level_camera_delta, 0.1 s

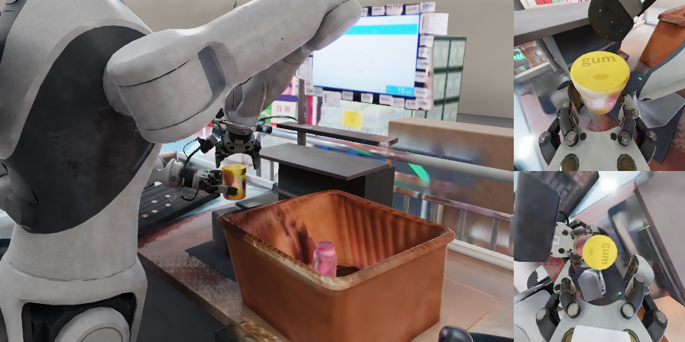R -58 294 1113, -13 81 58, 98 0 22, 94. L -61 360 1128, 98 19 -4, -4 -1 -100, 67. Camera 483, 0 27 96, 100 1 0

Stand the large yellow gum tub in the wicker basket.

R498512506500500500501 L500500500500500500459
